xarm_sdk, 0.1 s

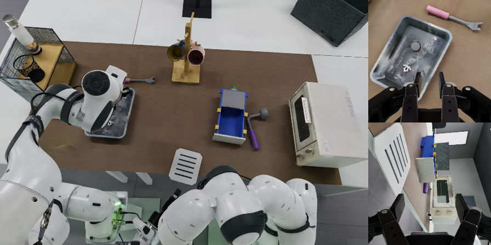R 70 33 87, 86 -51 -8, 4 -10 99, 76. L 414 319 252, 40 18 -90, 43 -90 0, 30. Camera -40 12 1045, 41 1 -91, 6 -100 1
right.set_servo_cartesian([69.9, 32.7, 87.3, 94.8, -4.1, 59.0])
right.set_gripper_position(737)
left.set_servo_cartesian([414.2, 318.7, 251.8, 179.8, -26.1, 25.4])
left.set_gripper_position(289)

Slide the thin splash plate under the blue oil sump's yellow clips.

right.set_servo_cartesian([72.9, 52.8, 51.5, 91.8, -2.0, 58.6])
right.set_gripper_position(741)
left.set_servo_cartesian([414.4, 318.6, 251.9, 179.7, -26.1, 25.4])
left.set_gripper_position(293)
